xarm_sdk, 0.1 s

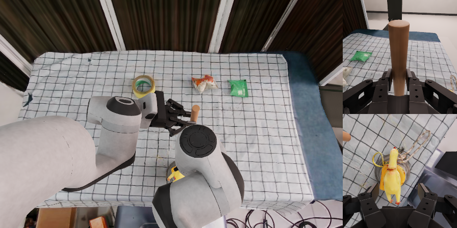R 335 -73 166, -1 -2 -100, -85 -53 2, 68. L 508 -70 197, 14 -88 -45, -99 -16 0, 23. Camera 222 -25 866, 41 3 -91, 5 -100 -1
right.set_servo_cartesian([335.3, -72.9, 165.6, 178.7, -0.7, -57.9])
right.set_gripper_position(678)
left.set_servo_cartesian([508.2, -69.6, 196.5, 179.4, -63.5, -80.4])
left.set_gripper_position(231)

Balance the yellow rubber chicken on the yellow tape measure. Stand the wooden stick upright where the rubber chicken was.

right.set_servo_cartesian([319.6, -106.4, 193.4, 179.6, -0.1, -57.3])
right.set_gripper_position(676)
left.set_servo_cartesian([500.6, -105.7, 184.8, 179.5, -62.7, -80.0])
left.set_gripper_position(0)
